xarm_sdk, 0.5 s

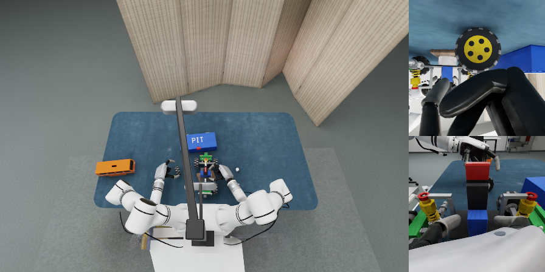R 282 -46 85, 4 94 -33, 100 -4 0, 51, tips -3 86 134, -15 130 153, -14 79 81, -30 80 71, -46 83 61. L 316 179 86, 33 -84 -42, 93 37 0, 86, tips 4 69 142, 16 149 150, 18 80 81, 34 81 71, 54 79 71. Camera -100 -13 1288, 48 0 -88, -2 -100 -1
right.set_servo_cartesian([281.8, -45.8, 85.1, -179.5, -71.0, 87.0])
right.set_gripper_position(441)
right.move_thumb(-2.8, 86.2, 134.1)
right.move_index(-15.2, 129.5, 153.2)
right.move_middle(-13.9, 79.3, 80.9)
right.move_ring(-30.3, 79.7, 70.7)
right.move_little(-45.8, 83.0, 61.0)
left.set_servo_cartesian([316.0, 179.4, 86.1, -179.5, 64.9, 112.0])
left.set_gripper_position(770)
left.move_thumb(4.1, 69.5, 141.7)
left.move_index(16.2, 148.7, 149.8)
left.move_middle(17.9, 79.8, 81.4)
left.move_ring(33.5, 80.8, 70.7)
left.move_little(54.4, 79.4, 71.0)

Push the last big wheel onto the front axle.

right.set_servo_cartesian([281.9, -38.4, 81.6, -179.5, -71.0, 87.0])
right.set_gripper_position(419)
right.move_little(-45.9, 82.9, 61.1)
left.set_servo_cartesian([315.8, 179.3, 85.9, -179.6, 64.9, 111.9])
left.set_gripper_position(818)
left.move_thumb(4.0, 70.3, 141.2)
left.move_index(16.3, 148.5, 149.8)
left.move_ring(33.5, 80.9, 70.6)
left.move_little(54.3, 79.4, 70.9)
